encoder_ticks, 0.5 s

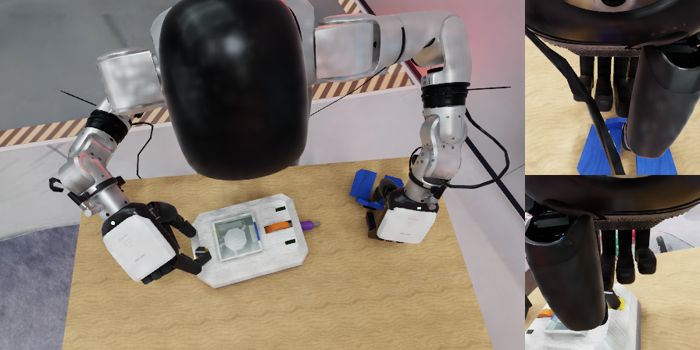R joints -12 -20 -45 -34 -20 -33 55, 159 -111 291, -18 55 -82, 92 38 5, 39, tips 4 87 208, -10 175 199, -14 78 131, -32 80 122, -51 87 115. L joints -3 64 16 -12 27 -9 -33, 108 275 204, -65 -26 -71, -76 34 56, 28, tips -57 -96 195, -70 -170 185, -50 -79 119, -66 -79 108, -83 -84 96. Camera 295 -6 895, -39 5 -92, 13 99 0
1912,1824,1530,1657,1826,1677,2673,39,4,87,208,-10,175,199,-14,78,131,-32,80,122,-51,87,115,2017,2779,2224,1909,2359,1942,1678,28,-57,-96,195,-70,-170,185,-50,-79,119,-66,-79,108,-83,-84,96

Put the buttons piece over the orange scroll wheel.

1912,1824,1530,1657,1826,1677,2673,46,4,87,208,-10,175,199,-14,78,131,-32,80,122,-51,87,115,2008,2769,2203,1921,2375,1940,1691,17,-57,-97,195,-70,-164,185,-50,-79,119,-66,-79,108,-83,-84,96
